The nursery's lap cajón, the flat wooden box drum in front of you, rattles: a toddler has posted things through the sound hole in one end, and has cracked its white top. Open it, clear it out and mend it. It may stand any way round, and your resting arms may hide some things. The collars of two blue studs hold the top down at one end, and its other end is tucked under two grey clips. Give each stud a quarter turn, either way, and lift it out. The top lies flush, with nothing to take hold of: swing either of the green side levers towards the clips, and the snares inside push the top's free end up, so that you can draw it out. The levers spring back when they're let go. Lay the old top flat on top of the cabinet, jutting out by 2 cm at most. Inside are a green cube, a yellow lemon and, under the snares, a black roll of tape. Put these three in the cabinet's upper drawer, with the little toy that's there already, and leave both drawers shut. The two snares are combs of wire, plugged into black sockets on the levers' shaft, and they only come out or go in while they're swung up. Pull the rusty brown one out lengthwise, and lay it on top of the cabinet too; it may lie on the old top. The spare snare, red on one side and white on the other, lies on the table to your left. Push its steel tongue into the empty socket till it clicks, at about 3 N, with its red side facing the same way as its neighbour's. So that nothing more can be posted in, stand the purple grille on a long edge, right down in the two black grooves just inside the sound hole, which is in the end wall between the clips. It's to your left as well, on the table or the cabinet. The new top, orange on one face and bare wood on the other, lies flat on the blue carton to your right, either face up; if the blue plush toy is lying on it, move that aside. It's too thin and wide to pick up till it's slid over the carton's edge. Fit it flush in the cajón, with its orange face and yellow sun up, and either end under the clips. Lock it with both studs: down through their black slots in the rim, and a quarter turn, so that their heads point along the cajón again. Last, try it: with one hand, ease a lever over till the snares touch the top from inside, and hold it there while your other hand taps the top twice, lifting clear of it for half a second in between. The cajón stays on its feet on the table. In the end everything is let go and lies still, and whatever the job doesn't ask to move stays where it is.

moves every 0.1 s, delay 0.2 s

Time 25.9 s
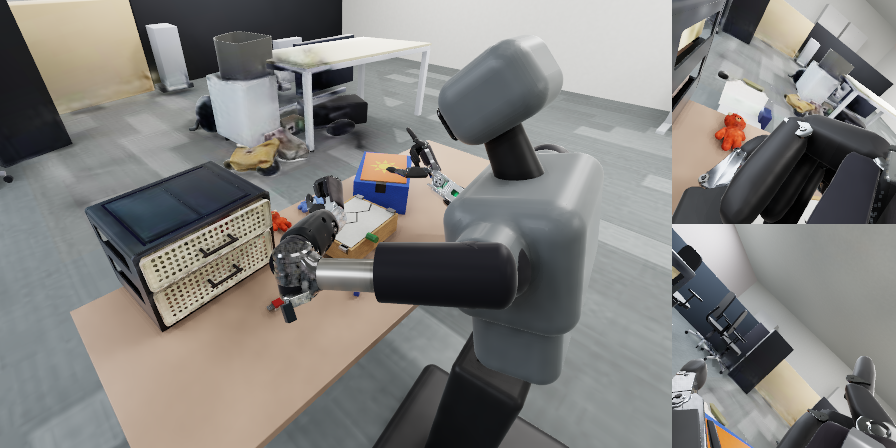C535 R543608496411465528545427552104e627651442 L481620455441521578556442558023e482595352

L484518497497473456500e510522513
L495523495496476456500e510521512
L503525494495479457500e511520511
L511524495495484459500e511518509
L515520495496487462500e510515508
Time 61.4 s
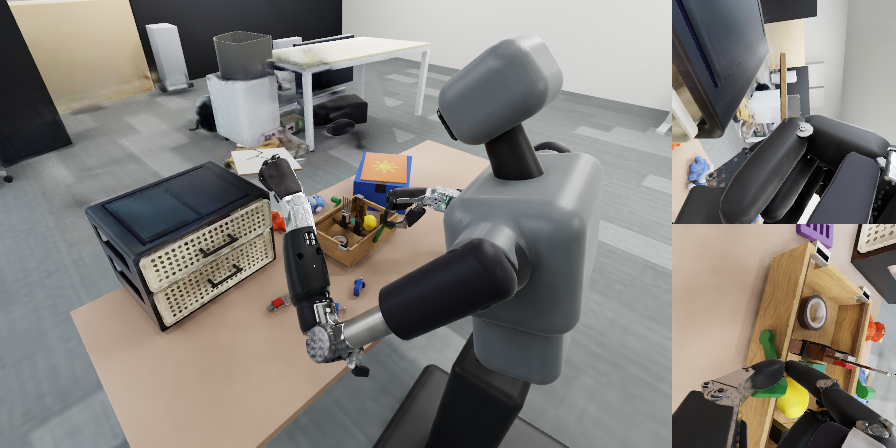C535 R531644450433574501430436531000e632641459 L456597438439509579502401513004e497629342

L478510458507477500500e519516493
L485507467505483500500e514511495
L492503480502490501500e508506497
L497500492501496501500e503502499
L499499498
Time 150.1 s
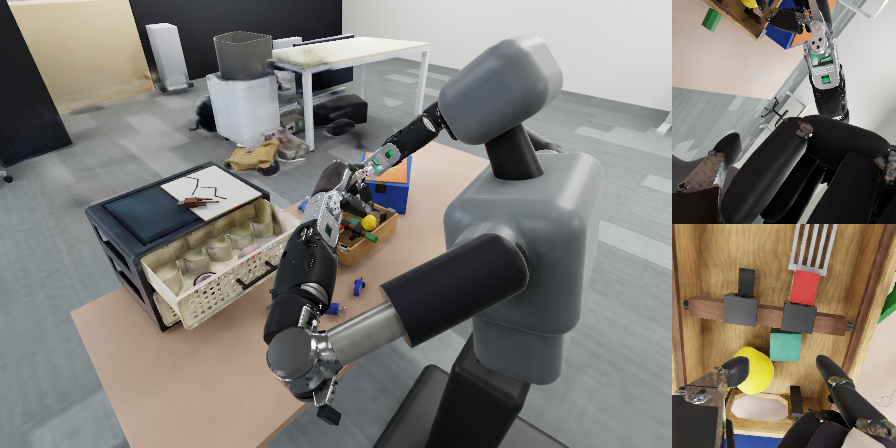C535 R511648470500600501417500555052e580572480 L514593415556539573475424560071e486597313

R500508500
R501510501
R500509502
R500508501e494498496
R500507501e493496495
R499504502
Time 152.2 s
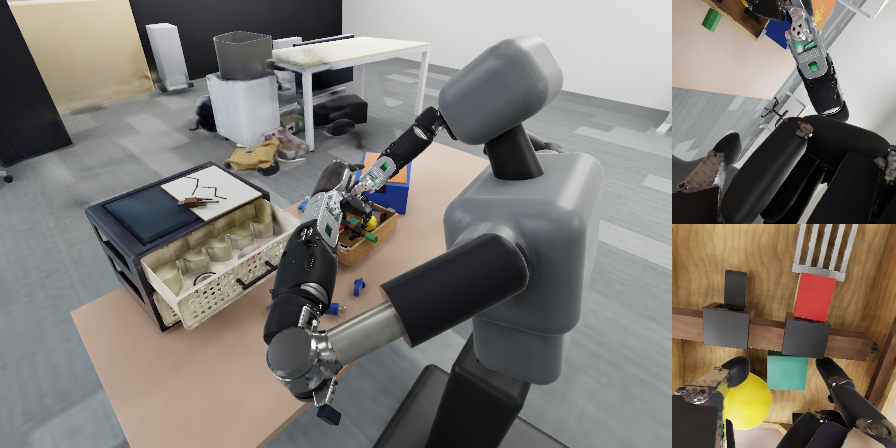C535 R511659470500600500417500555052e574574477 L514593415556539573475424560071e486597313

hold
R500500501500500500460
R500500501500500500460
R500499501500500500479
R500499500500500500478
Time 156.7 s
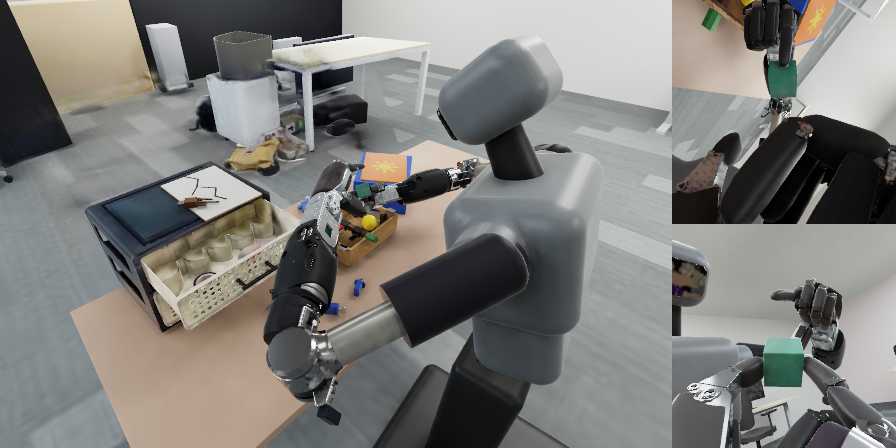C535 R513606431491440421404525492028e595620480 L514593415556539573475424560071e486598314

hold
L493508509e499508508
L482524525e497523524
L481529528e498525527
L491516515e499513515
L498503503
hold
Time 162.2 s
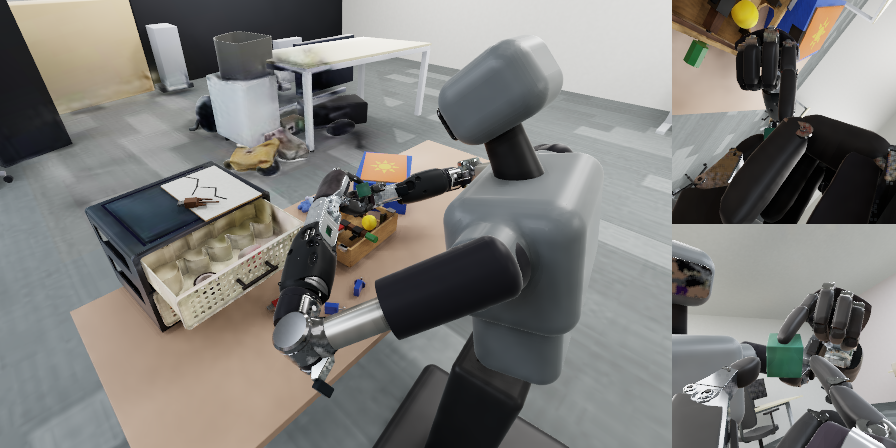C535 R514608435492440421404525490041e595620480 L514605431556539573475424560028e485609329

R500505509
R495489516
R489473524
R492479516
R498494505
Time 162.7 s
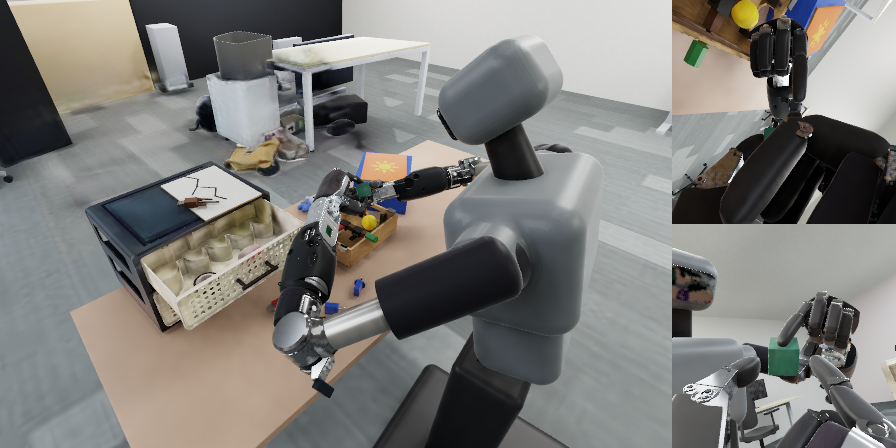C535 R512605443492440421404526490041e596619481 L514605431556539573475424560028e485609329

hold
hold
L495488497
L490477494
L488471493
L488472493
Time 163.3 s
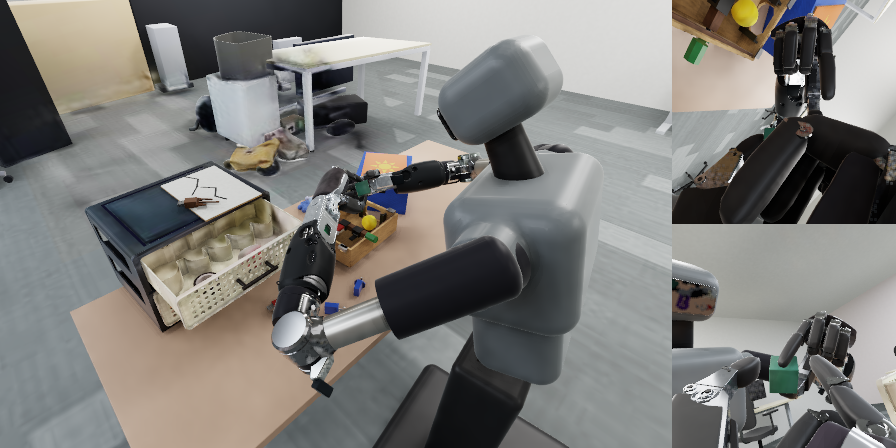C535 R511603444492440420404525491041e595617482 L512601430557539572475424561028e485607328

L493484496
L498495499
hold
hold
L500501501498500500490e499498501
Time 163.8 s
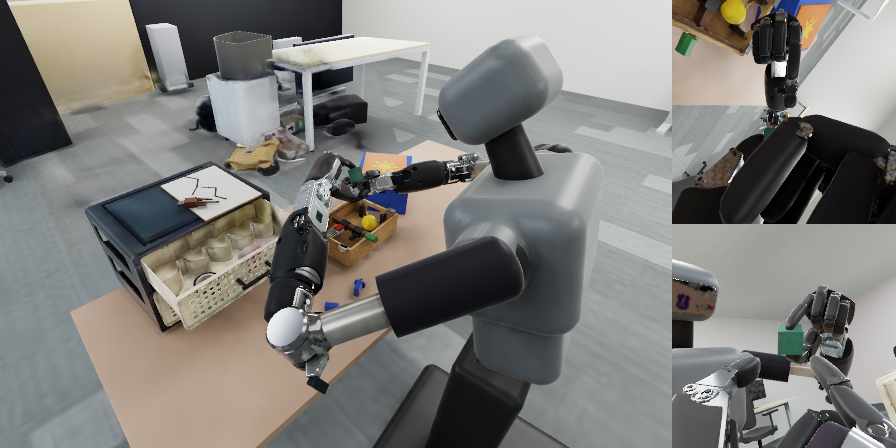C535 R511603444492440420404525491041e595617482 L509594428556539573475424560028e483602327

L500506502493501499490e497491502
L499512502487502499490e495482504
L496516501481501499490e493474505
L491517499477499498490e493467505
L484516496474497498490e495462504
L476513492473495497490e497458502
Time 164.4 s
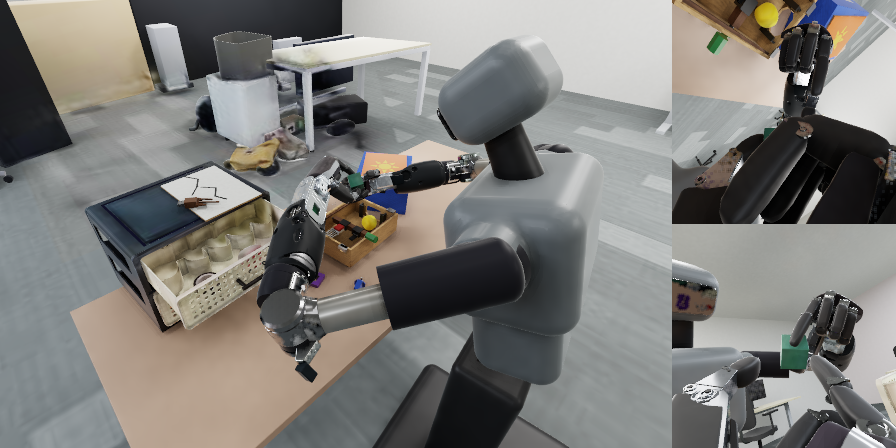C535 R511603444492440420404525491041e595617482 L508601428559555558474445579028e481592328

L469506488473492496490e500456500
L463499484474488496490e503457497
L461490481478485495490e506460493
L460482480482484493490e509463491
L462476480486484492490e510468490
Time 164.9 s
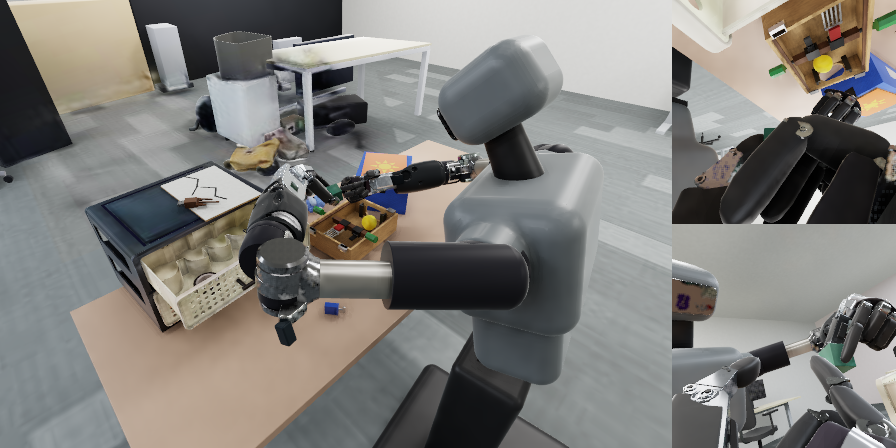C535 R511603444492440420404525491041e595617482 L492603421559573536456491589028e482572328

L466474481490485493490e510474489
L472476483494487494490e509480490
L480480486497490495490e507486491
L488487491499494497490e505492494
L495495497e502497498
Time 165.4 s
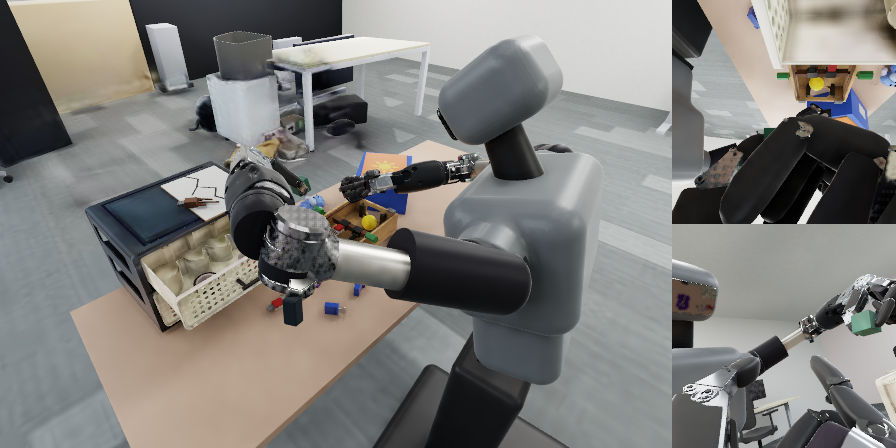C535 R511603444492440420404525491041e595617482 L478592412560571537437513577028e486560324

L498499499
hold
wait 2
L490507497497497500490e499501502
L468525489489490500490e498502506
L444546475481483501490e496504510
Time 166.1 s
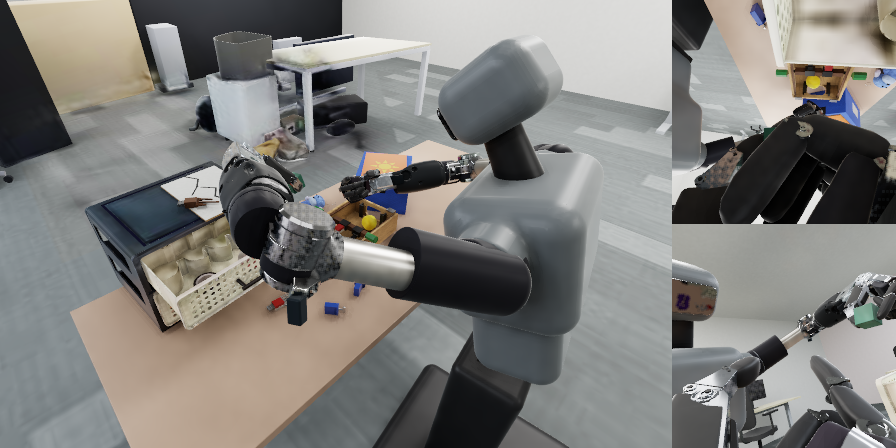C535 R511603444492440420404525491041e595617482 L475590411559570539434515574028e486558323

L430556461476479503490e495507512
L431554451474478505490e494508513
L444541453477482505490e496506511
L465523467485488504490e497504507
L486509487494495502490e499502503
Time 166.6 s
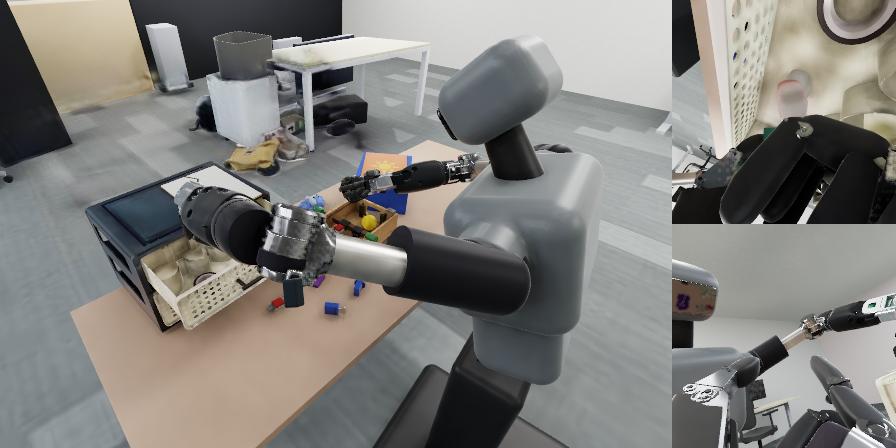C535 R511603444492440420404525491041e595617482 L445613393545585527414532540028e485560327

L497502498
hold
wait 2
L500504500
L500507500
L500507500
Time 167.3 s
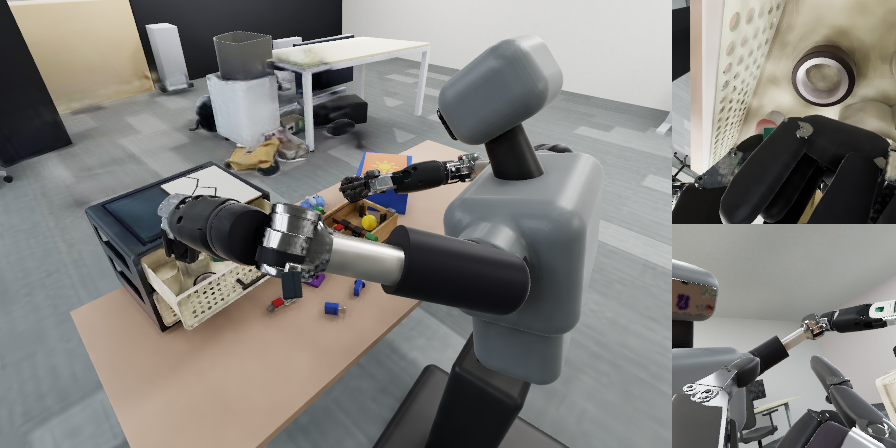C535 R511603444492440420404525491041e595617482 L439618387541589522411533530028e484561329

L501506500
L501506501
L501506501
L501505501
L500504501
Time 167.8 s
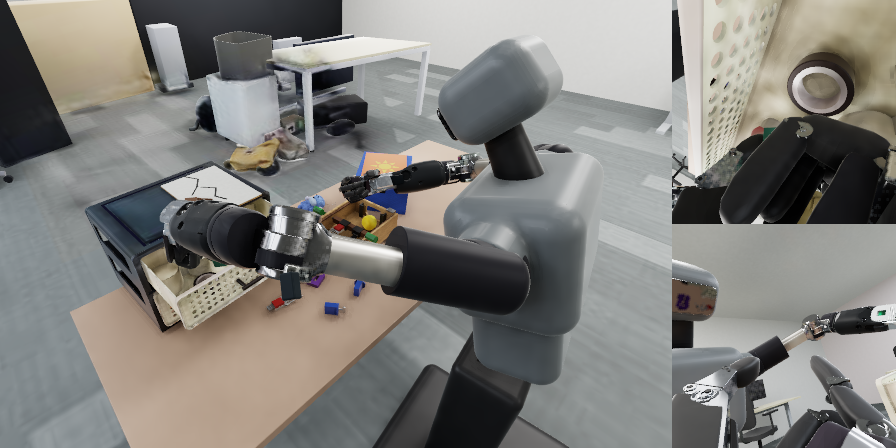C535 R511603444492440420404525491041e595617482 L439621387540589522411533530028e483562329

L500503501
L500503501
L500503501
L501504501e500497505
L501504501e500497505
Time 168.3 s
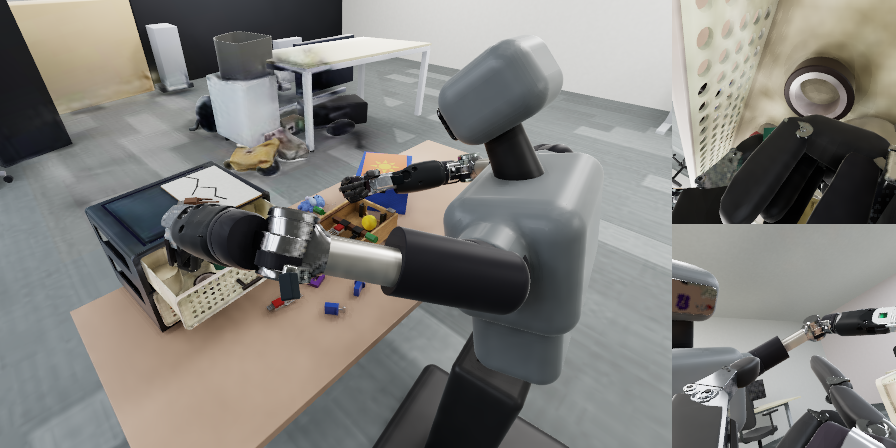C535 R511603444492440420404525491041e595617482 L439623387541589521411534530028e483563330

L500503501
L500503501
L500504500
L500504500
L500503501
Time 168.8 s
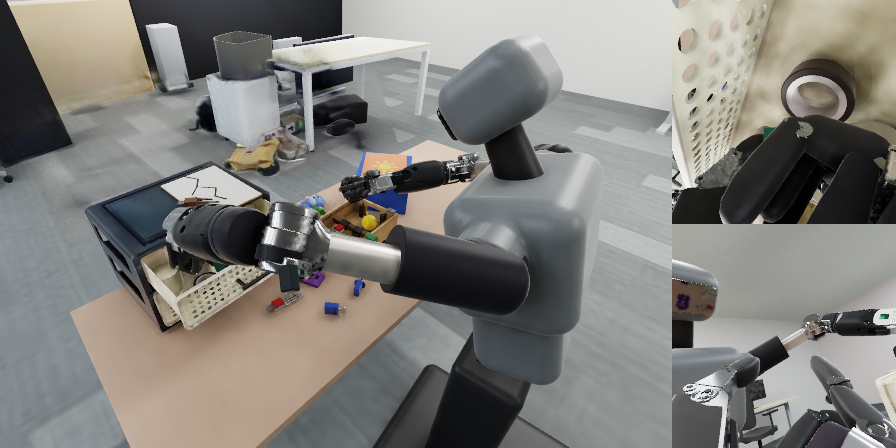C535 R511603444492440420404525491041e595617482 L439625387541589522411533530028e483563331

L500501501
hold
hold
L501500500501500500529
L501500500501500500529
L501500500500501500523
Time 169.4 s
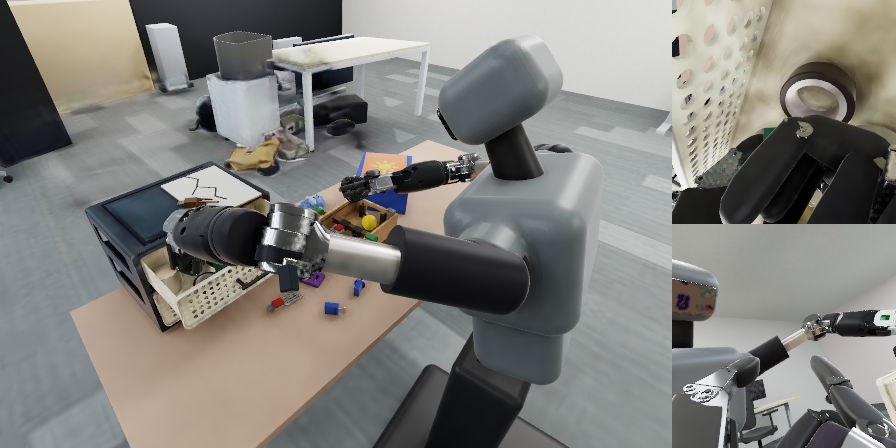C535 R511603444492440420404525491041e595617482 L439625387540589522411533530028e483563331

L500500500500500500506
hold
hold
L500484500
L500467500
L499460500
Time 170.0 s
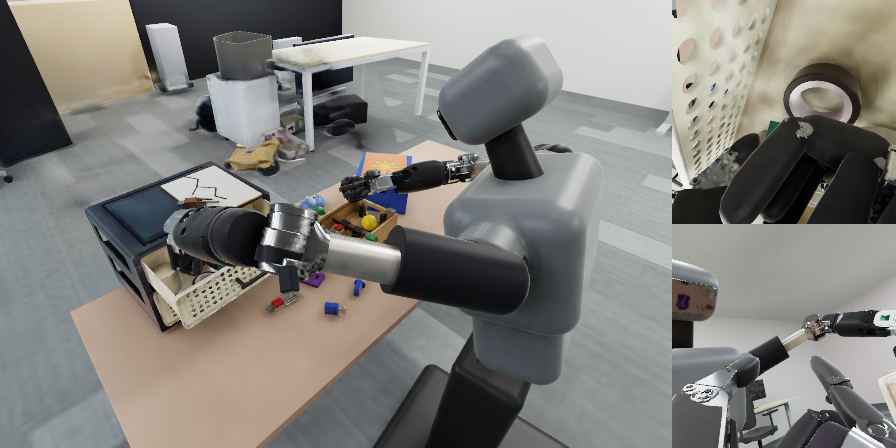C535 R511603444492440420404525491041e595617482 L440623387541588522411534530043e484562331

L499461500
L499477500
L499493500
hold
hold
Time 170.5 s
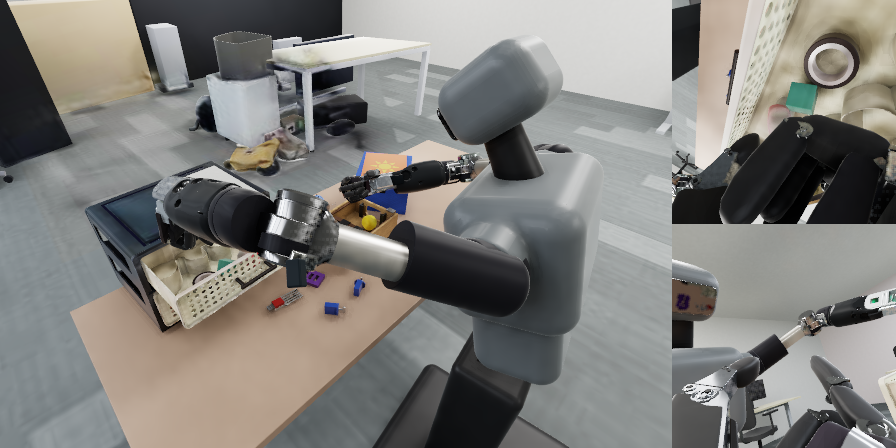C535 R511603444492440420404525491041e595617482 L439609388541589523411533531043e485557329

L503500503500503500500e500500501
L513499513502509501500e499502501
L525498527504516502500e498504502
L535495536507522503500e497506503
L542490540509526505500e497506503
L545485539510527506500e497507502
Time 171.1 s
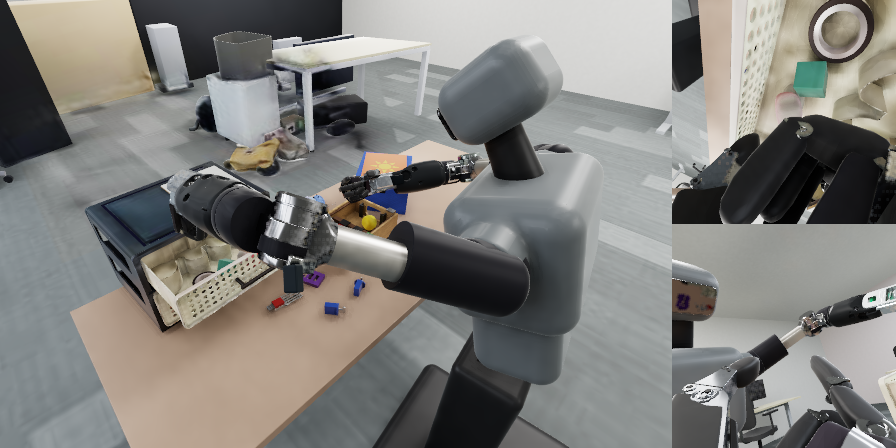C535 R511603444492440420404525491041e595617482 L448608397542589518418528550043e485559330

L544482536511526507500e497507502
L540480530511523507500e497506502
L531482521510517507500e498505501
L519489512507510504500e499503500
L508496505502504501500e499501501
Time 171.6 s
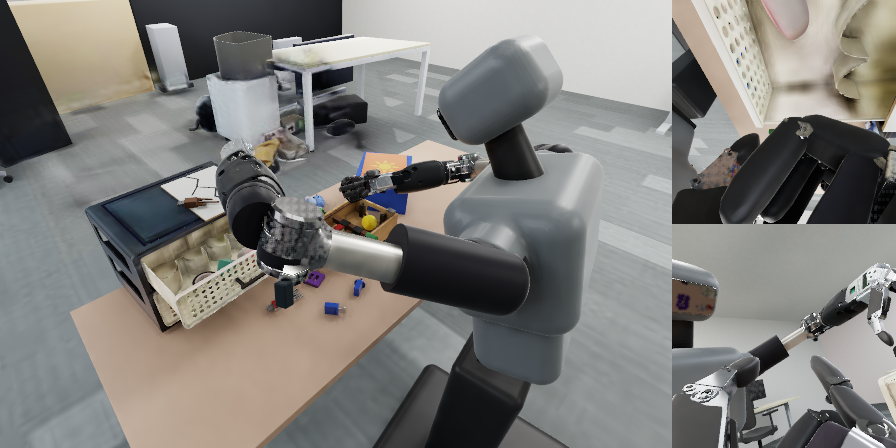C535 R511603444492440420404525491041e595617482 L467600412537591517443508582043e484561331

L501499501
hold
hold
hold
L503503501502502500500e499503498
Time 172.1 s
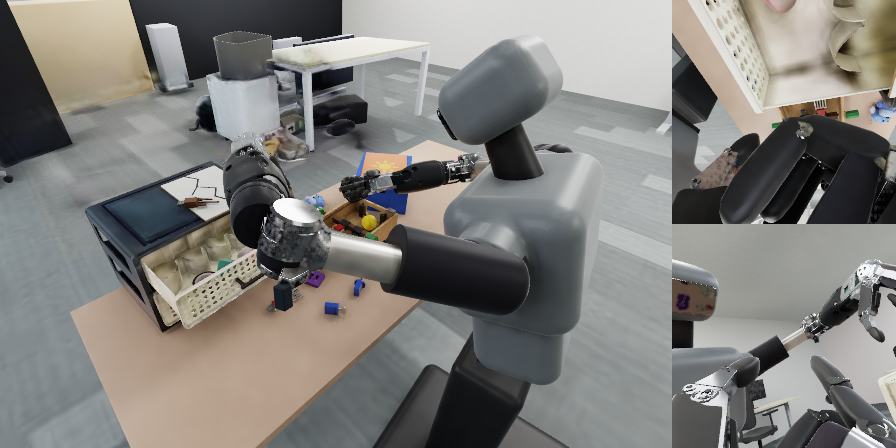C535 R511603444492440420404525491042e595617482 L470598414536591518448504585043e483563330

L512514500506507499500e498510494
L524525498512513498500e497517487
L536529496517517496500e498523481
L545525493522518493500e499526477
L551516490525517490500e502526474
L551506487525515489500e504522474
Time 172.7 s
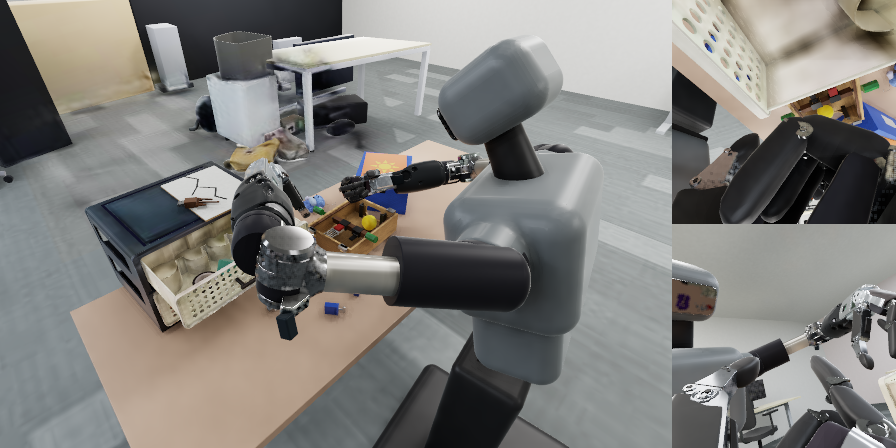C535 R511603444492440420404525491042e595617482 L485608414547582532470481593043e483570324

L547498486523512489500e506517477
L537494486518509490500e506512481
L522494490511505494500e504507488
L509497496504502497500e502503495
L502499499
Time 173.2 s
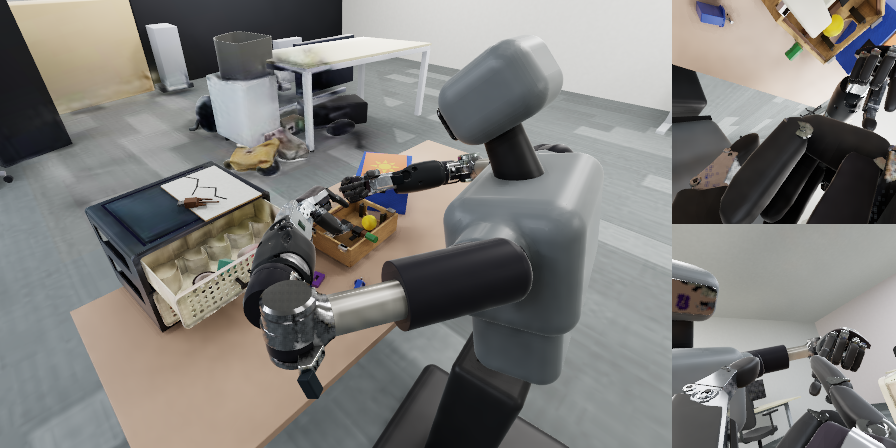C535 R511603444492440420404525491042e595616482 L505608408566559547482453586043e484579314

hold
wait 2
R503483508
R507467515
R508458517
R508459517
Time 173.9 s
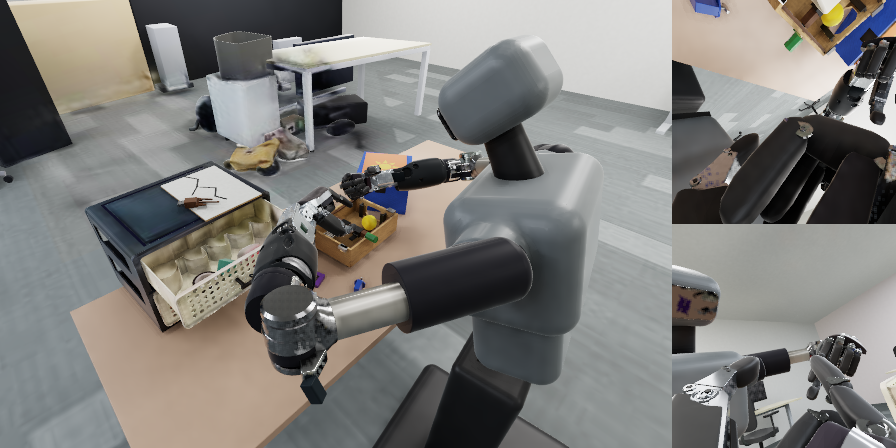C535 R513597448491440421404526491042e596614483 L506607408567557547482451585043e485579313

R508459517
R508459517
R505475509
R502492501e501503500
Re500506498
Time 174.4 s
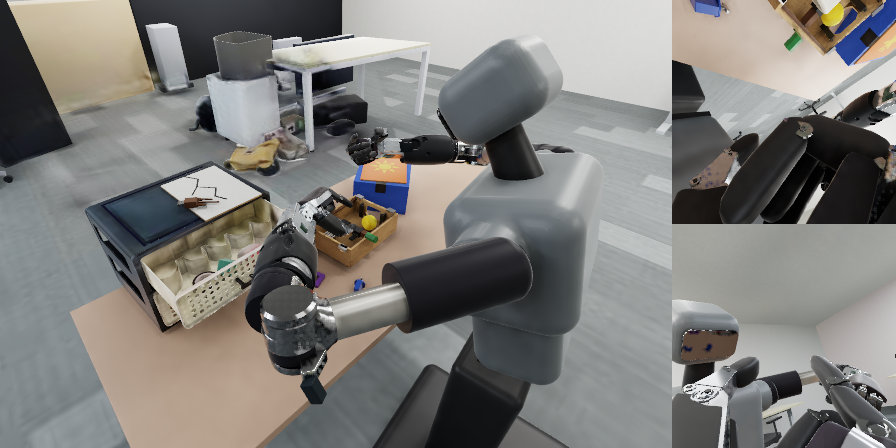C535 R516578456491440420404525491042e600606487 L506607408567557547482451585043e485579313

hold
hold
hold
R499501496501500499500e499500500
R496505488505498497500e496497500
R494512478510495495500e492493501
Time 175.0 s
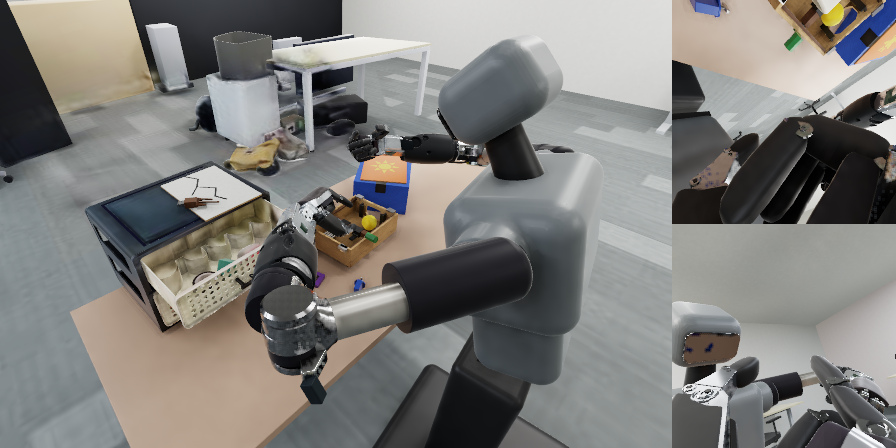C535 R516579456491440420404526492042e600605487 L506607408567557547482451585044e485579313

R492519468514494493500e489489501
R491526461519493491500e486485501
R493533457524491490500e484481500
R496540459528491490500e483478499
R500547463532491489500e482475498
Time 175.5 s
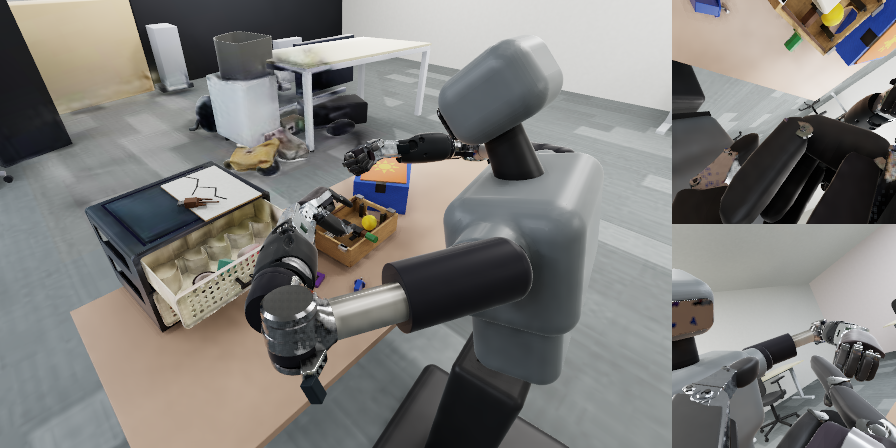C535 R512591439494468405410542491042e595599487 L506607408567557547482451585044e485579313

R504553471536492489500e483471497
R507557482539492491500e483469495
R509557495540493492500e484468493
R510555510541494493500e486466492
R511550525542495494500e488466490
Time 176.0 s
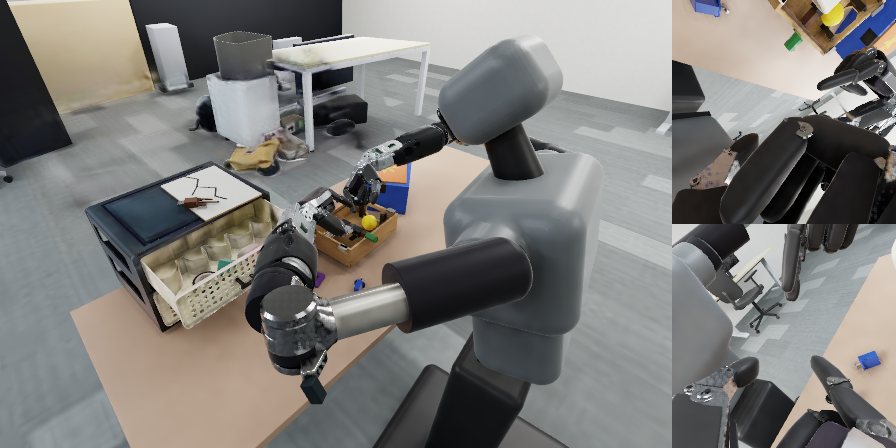C535 R514617427506528404419557511042e587586485 L506607408567557547482451585044e485579313

R511542538542496496500e490466489
R510532547540496497500e493468488
R509522553538497497500e495470488
R508512555535498498500e497472488
R507504554532498499500e499474488
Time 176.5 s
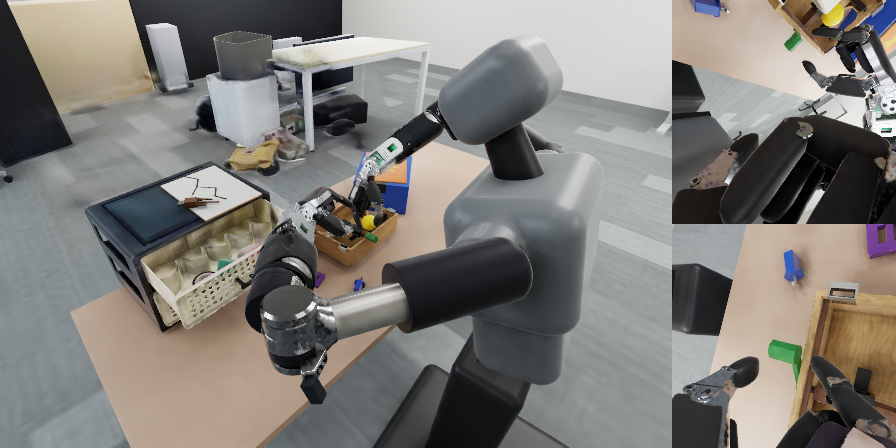C535 R520641448518588457422540548042e582568480 L506607408567557547482451585044e485579313

R506498549527498500500e500478489
R505494540522499500500e501482491
R504493530516499500500e501487493
R502495517509499500500e500493496
R500498506503500500500e500497498
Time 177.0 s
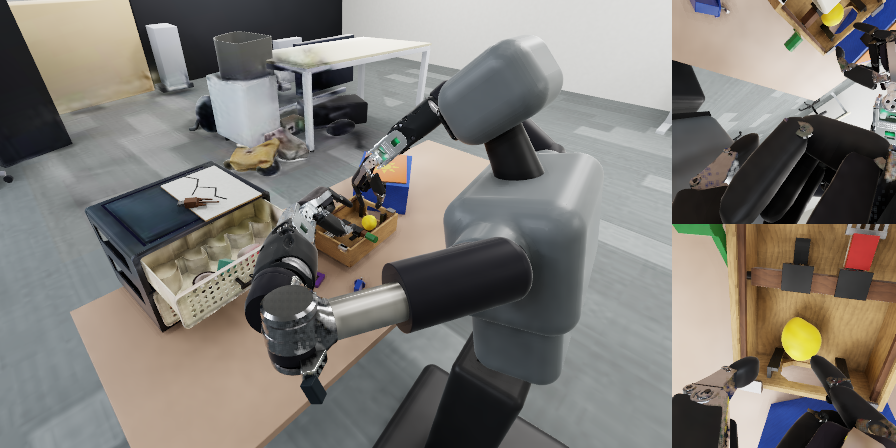C535 R523640472519598501421515559042e581558475 L506607408567557547482451585044e485579313

hold
hold
hold
hold
R500502500500499500520
R500504500500498500520
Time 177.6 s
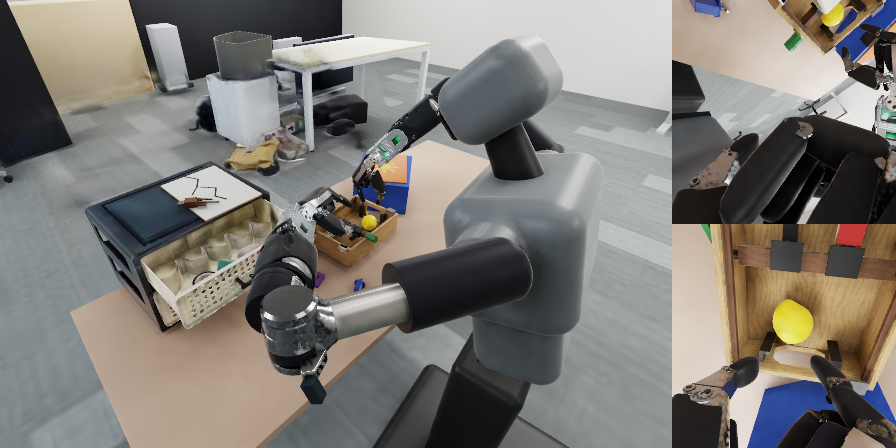C535 R524640473520598503421514559042e581557474 L506607408567557547482451585044e485579313

R500505500500499500511
R500505500500499500505
R500505500
R500505500500499500500
R501505500500498500500
